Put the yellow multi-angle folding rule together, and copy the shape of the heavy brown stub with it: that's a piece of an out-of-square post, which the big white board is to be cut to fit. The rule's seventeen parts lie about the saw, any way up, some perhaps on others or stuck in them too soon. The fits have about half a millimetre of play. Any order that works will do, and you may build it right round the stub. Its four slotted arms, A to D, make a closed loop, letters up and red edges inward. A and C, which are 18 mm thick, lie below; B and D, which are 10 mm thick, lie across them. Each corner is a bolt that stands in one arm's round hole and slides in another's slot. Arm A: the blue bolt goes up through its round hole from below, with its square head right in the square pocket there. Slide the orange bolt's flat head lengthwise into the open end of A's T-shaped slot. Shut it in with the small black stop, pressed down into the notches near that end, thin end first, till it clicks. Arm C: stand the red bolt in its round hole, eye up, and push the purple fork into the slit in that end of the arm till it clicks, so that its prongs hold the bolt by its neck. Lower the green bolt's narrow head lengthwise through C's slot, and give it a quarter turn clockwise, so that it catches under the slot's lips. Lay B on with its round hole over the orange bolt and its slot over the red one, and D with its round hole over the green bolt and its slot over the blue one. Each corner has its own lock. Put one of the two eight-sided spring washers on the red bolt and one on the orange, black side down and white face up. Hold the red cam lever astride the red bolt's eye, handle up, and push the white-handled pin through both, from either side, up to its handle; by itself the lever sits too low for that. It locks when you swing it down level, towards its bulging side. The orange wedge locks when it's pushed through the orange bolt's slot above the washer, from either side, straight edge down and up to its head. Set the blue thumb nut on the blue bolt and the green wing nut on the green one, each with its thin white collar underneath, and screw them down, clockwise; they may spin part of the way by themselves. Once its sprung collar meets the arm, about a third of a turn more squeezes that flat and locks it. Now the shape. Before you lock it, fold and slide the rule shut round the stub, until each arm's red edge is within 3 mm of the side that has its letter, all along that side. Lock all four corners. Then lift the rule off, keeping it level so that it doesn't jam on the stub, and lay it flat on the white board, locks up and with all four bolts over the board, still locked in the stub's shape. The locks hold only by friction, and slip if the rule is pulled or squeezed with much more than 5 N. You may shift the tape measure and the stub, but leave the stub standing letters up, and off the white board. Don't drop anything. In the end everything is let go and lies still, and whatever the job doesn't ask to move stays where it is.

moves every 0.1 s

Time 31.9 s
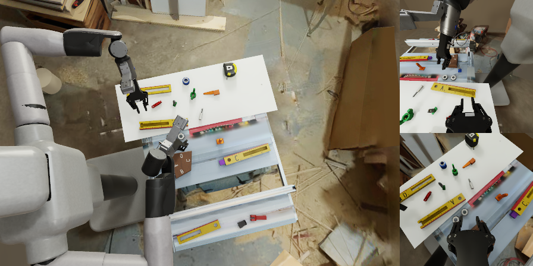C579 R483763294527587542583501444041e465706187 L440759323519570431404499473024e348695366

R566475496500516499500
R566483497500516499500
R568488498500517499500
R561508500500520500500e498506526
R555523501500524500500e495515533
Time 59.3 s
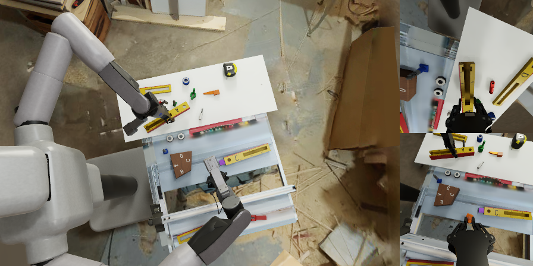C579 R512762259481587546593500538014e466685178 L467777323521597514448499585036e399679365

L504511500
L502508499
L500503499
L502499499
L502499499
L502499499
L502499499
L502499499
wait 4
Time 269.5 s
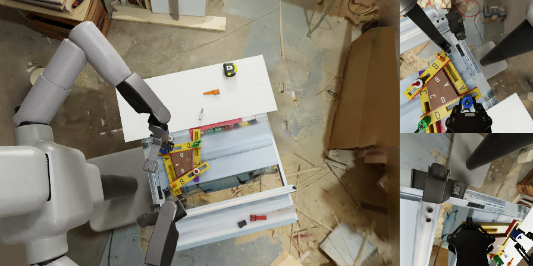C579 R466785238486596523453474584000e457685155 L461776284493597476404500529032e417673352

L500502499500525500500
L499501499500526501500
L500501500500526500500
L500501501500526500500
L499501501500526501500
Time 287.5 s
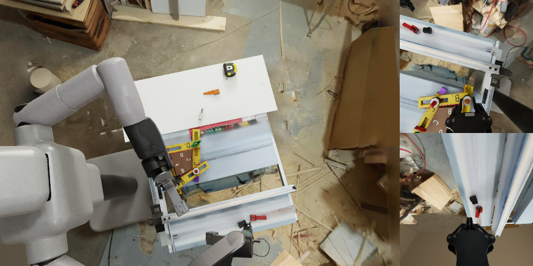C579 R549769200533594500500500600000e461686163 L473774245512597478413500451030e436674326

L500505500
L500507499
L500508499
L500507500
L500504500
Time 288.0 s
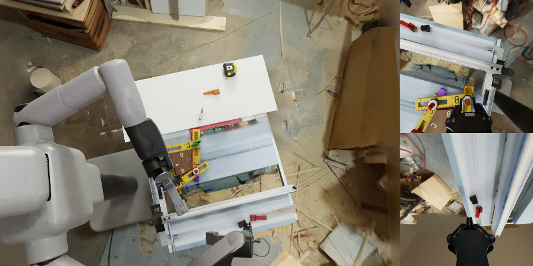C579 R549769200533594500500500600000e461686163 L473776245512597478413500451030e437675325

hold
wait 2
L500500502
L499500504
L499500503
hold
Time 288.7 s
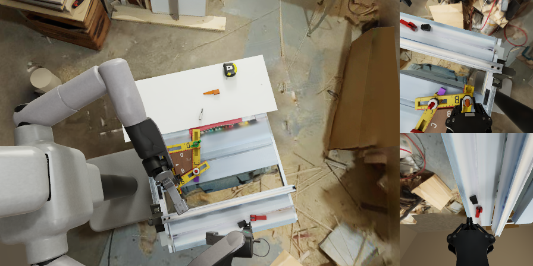C579 R549769200533594500500500600000e461686163 L473777246513597478413500451030e437675326

hold
hold
L499500502
L499500504
L499500503
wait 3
L500500500500500500514
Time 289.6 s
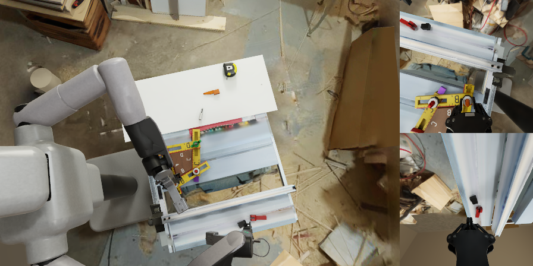C579 R549769200533594500500500600000e461686163 L472777246512597478413500451030e436675327

L500500500500500500513
L500500500500500500511
hold
hold
hold
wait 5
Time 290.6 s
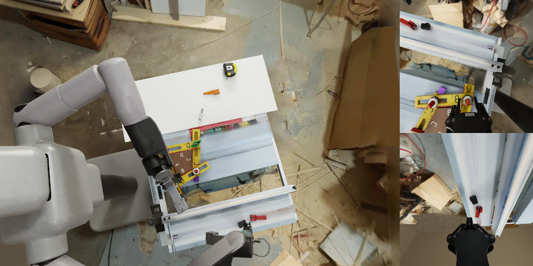C579 R549769200533594500500500600000e461686163 L472777247512597478413500451041e436675327

L500496500500500500520
L500493501500500500520
L500488501500500500513
L499484501
L504477513506504501500
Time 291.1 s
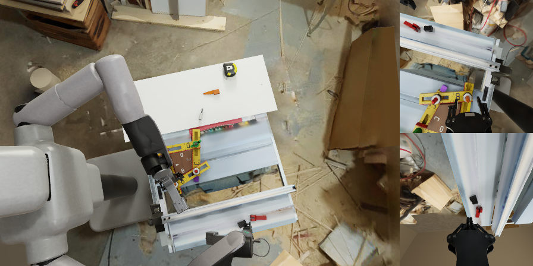C579 R549769200533594500500500600000e461686163 L472773247512597478413500451061e435673328

L509472525513508502500
L522473540514508501500e492466491
L526478549512508501500e489467494
L530485562512506500500
L529489562511504500500
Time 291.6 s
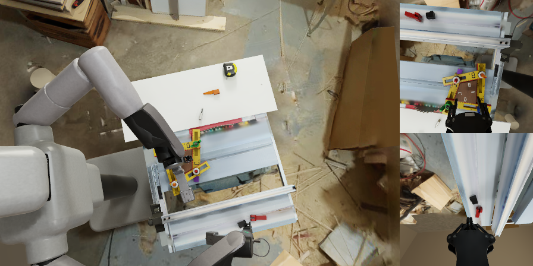C579 R549769200533594500500500600000e461686163 L482762271507600499406506467061e431659325

L529493562510504501500
L529494562510504501500
L529496562510504501500
L529498562509504501500e502510508
L528501561509504501500e504518513
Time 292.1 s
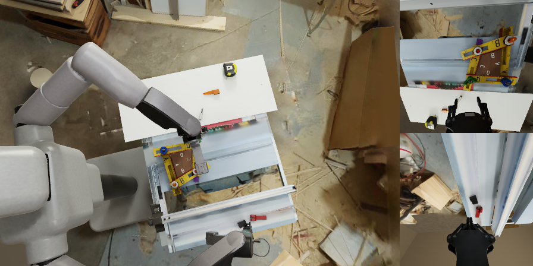C579 R549769200533594500500500600000e461686163 L496759299506599515403510477061e430655325

L526505558507503502500
L526507558509504502500
L527507561510504501500e508526506
L525511560511505502500e510534509
L524516556509505502500
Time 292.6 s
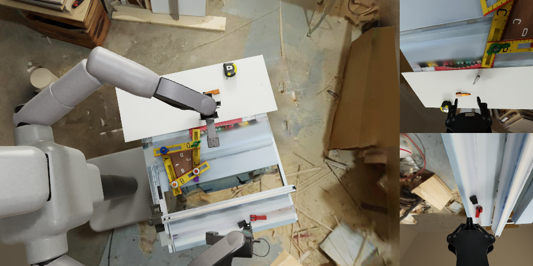C579 R549769200533594500500500600000e461686163 L511763332506594533401510490061e434668328

L522526551513508503500
L520533550518510503500
L510532528511506503500e509541496
L502525511503501502500e502532505
L499515499497498500500
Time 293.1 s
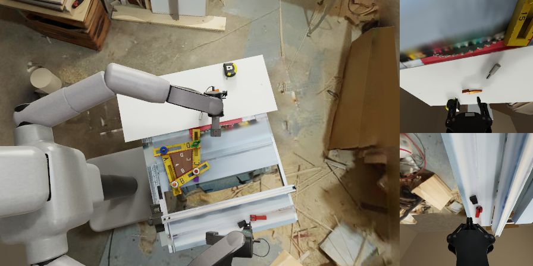C579 R549769200533594500500500600000e461686163 L518774348508587548400508501061e438684325

L499506499
hold
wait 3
L500506500
L500511500
L500514500
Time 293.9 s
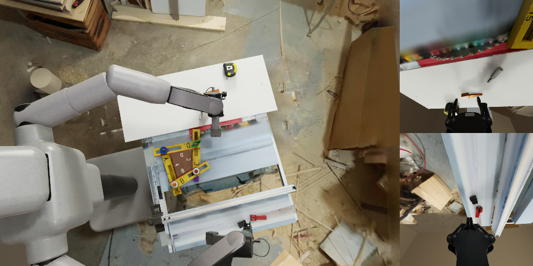C579 R549769200533594500500500600000e461686163 L518778348507588548400508501061e439687325

L501513500
L501509500e499512503
L500506501e498510505
L499507500
L499504505
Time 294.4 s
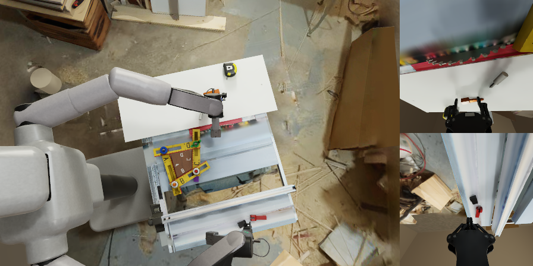C579 R549769200533594500500500600000e461686163 L518782348507588548400508501061e439691325

L500501507
L500500508
L500500509
L500500506
L500500503
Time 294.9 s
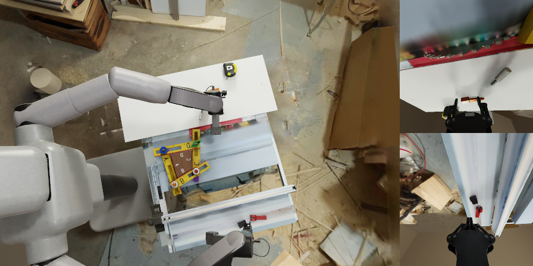C579 R549769200533594500500500600000e461686163 L519782351507588547400508501061e438691326

hold
hold
L499501501497505500500
L499501501495510500500
L498500501494511501500
L498500500494511501500
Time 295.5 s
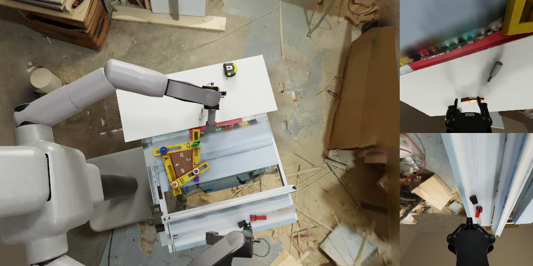C579 R549769200533594500500500600000e461686163 L519782351513591540401508513061e436689331

L498500500496510500500
L498500501499510500500
L498500500500506501500
hold
hold
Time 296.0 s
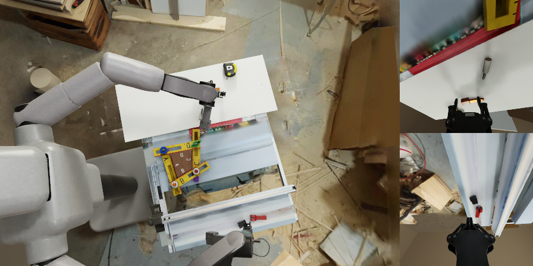C579 R549769200533594500500500600000e461686163 L518782351516592537403508524061e434687335

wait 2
L501498501501496500495
L503497501502491499495
L504498500503489499500
L504500499503489500500
L505500499503489500500
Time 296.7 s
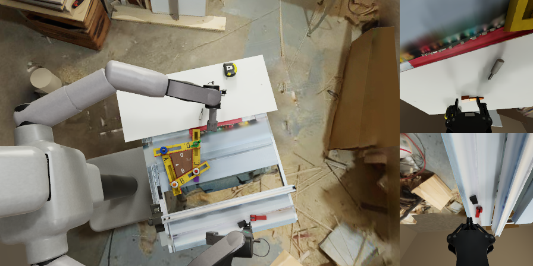C579 R549769200533594500500500600000e461686163 L519781352511590542401507510057e436689330

L505500500504489499500
L504502500503490499500
L503505499502491500500
L502504500501494500500
L501503498
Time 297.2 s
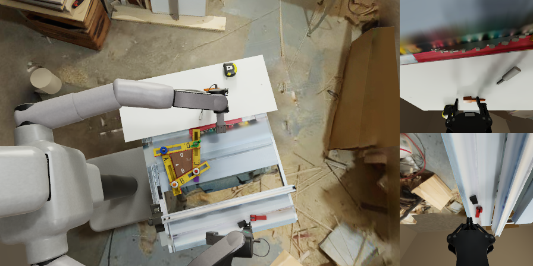C579 R549769200533594500500500600000e461686163 L521781353504588548400508494057e440697319

hold
hold
hold
L500500499500500500460
L500500499500500500460
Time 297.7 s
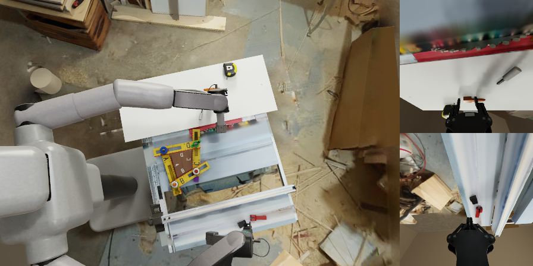C579 R549769200533594500500500600000e461686163 L521781353504588548400508494035e440697319

L500500500500500500460
L500500500500500500474
L500500500500500500475
L500500499500500500475
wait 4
L500497500
L500493500
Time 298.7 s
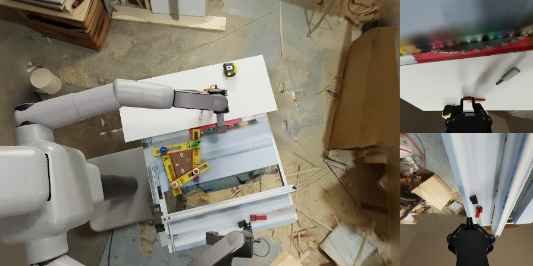C579 R549769200533594500500500600000e461686163 L520781352503588548400507494026e440696320

L500490501
L501489501
L498481490489499498490
L495473480477498496490
L492466468474497494490
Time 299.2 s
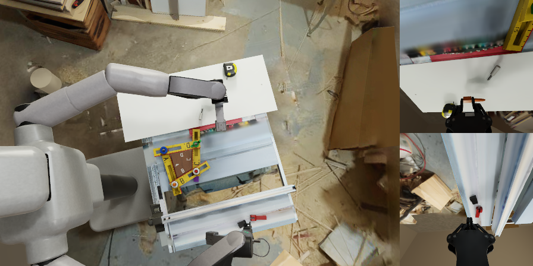C579 R549769200533594500500500600000e461686163 L518773346505596529401508490026e436687329

L488470453474498494490
L485477442476499495490
L484480443479499496490
L483484442481499497490
L483486441482499497490
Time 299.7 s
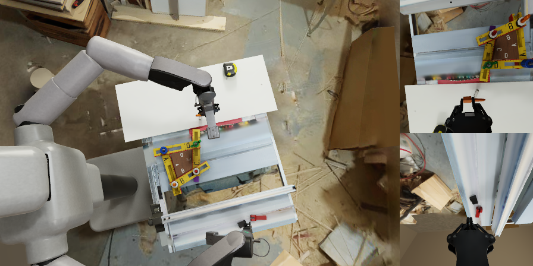C579 R549769200533594500500500600000e461686163 L510763317511599490402509483026e426680345

L483488441483499497490
L483490441483499497490
L482494443483499497490
L482496445484499497490
L481498444483499498490
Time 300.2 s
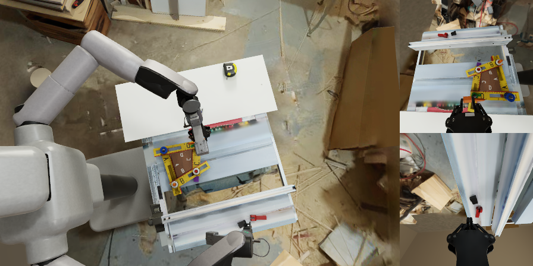C579 R549769200533594500500500600000e461686163 L501758287517590461403508477026e419685352

L480499441482499498490
L480503441480499497490e489537508
L479505440478499497490e488544506
L481511447475498497490
L483515454474498497490
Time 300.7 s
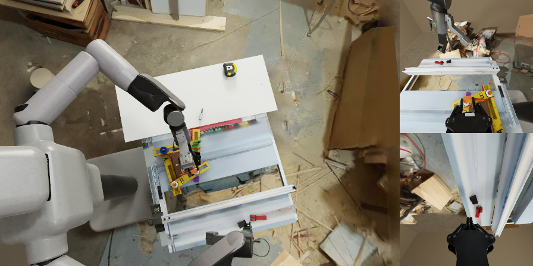C579 R549769200533594500500500600000e461686163 L493759258524567430404505472026e414702355

L487521473477498498490
L491521487481499499490
L498523500490498500490
L500525505
L500515503
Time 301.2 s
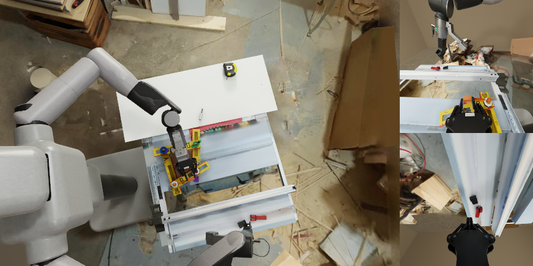C579 R549769200533594500500500600000e461686163 L490768253526550417404500470026e410713355

L499507501e498507499
Le498505499
hold
hold
hold
L499504500
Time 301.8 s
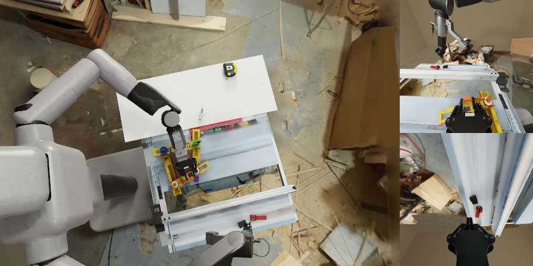C579 R549769200533594500500500600000e461686163 L490770253526550417405500470026e409715355

L498506499
L499505499
L500503500
hold
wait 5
L498500499
